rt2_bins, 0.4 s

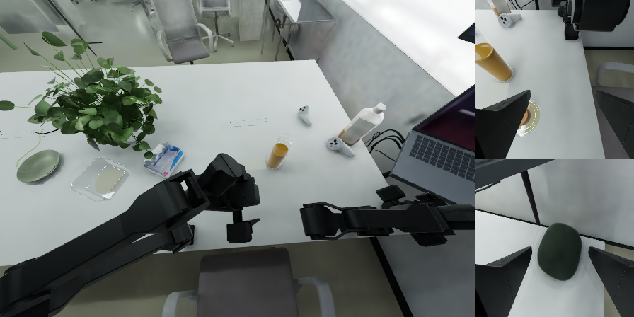R 29 -502 58, 19 -69 -69, -96 -27 1, 74. L 70 61 187, 0 -72 -69, -100 0 0, 86. Camera -1 114 603, 46 -3 -88, -7 -100 0

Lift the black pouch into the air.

0 130 123 116 130 129 112 1 128 128 128 128 128 128 0
